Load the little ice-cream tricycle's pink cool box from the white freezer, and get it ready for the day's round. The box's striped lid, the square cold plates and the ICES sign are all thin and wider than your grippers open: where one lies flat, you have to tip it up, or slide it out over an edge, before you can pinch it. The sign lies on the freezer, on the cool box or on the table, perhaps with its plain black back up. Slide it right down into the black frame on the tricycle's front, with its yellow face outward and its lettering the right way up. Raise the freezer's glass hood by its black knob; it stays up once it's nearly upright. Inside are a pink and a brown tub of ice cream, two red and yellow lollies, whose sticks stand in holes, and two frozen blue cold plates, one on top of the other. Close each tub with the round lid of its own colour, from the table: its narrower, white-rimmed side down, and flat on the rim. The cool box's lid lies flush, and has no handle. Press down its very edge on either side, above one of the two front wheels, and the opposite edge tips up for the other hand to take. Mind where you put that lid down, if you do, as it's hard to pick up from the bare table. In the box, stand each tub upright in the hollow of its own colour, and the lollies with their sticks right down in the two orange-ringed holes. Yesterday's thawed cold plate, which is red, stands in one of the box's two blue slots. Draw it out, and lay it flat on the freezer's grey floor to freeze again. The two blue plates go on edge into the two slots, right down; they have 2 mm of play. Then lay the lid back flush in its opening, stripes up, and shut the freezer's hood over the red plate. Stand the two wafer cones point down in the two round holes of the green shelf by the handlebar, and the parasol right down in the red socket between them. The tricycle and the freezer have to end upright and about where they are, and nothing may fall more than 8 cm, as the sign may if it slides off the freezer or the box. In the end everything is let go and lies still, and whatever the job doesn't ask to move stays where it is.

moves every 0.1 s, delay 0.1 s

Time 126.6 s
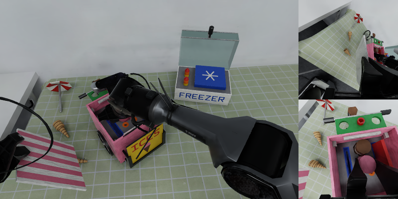C549 R472624342476583549588498547040 L424602296501575566569451554005

R503504501507501504500
R503503500503501502500
R504504500
R504504499
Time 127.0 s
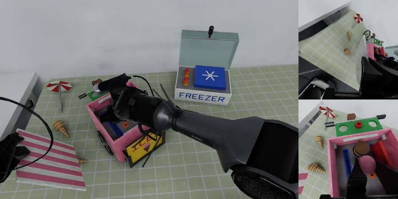C549 R472625343473579555589498546040 L424602296501575566569451554005

R504504499
R504504499
R504504499
R504504499
R503503499
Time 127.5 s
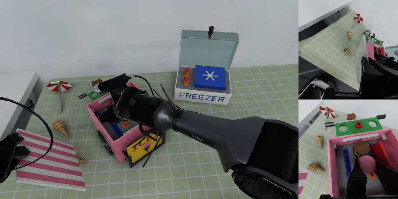C549 R472625343472579555589498546040 L424602296501575566569451554005

R503503499
R502503499
R502503499
R502503499
R502502499
R502502499
R501502499
R501502499
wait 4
R501496499
R501491499
R503490500500500499500
R502489501500500499500
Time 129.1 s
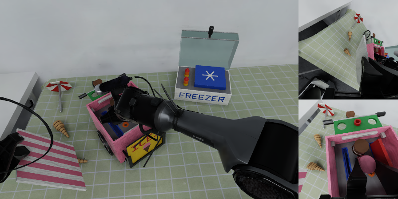C549 R473625342474580554589498546040 L424602296501575566569451554005

R501488502
R501488502
R500489502
R500489502
